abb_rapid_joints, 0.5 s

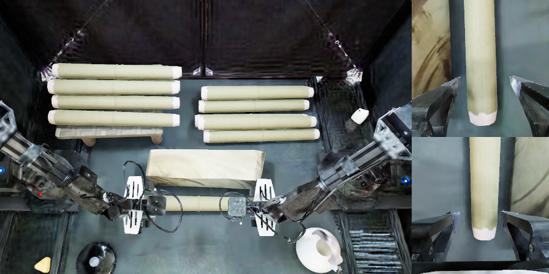R joints 26 4 37 -28 45 46, -88 -142 49, 24 24 -94, 97 -2 25, 55. L joints -29 -3 48 44 33 -62, -83 153 58, 19 -45 -87, -97 2 -22, 64. Camera -303 17 959, 44 -2 -90, -1 -100 2
T_ROB_R: MoveAbsJ [26.4,4.5,36.6,-27.7,44.9,45.5], vmax, fine, tool0;
T_ROB_R: g_MoveTo 54.8;
T_ROB_L: MoveAbsJ [-29.4,-2.5,48.3,44.5,33.5,-61.5], vmax, fine, tool0;
T_ROB_L: g_MoveTo 64.2;

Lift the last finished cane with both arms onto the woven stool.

T_ROB_R: MoveAbsJ [24.6,7.2,38.4,-30.2,40.5,47.7], vmax, fine, tool0;
T_ROB_L: MoveAbsJ [-27.5,1.8,50.2,50.8,29.2,-68.3], vmax, fine, tool0;
T_ROB_L: g_MoveTo 64.5;
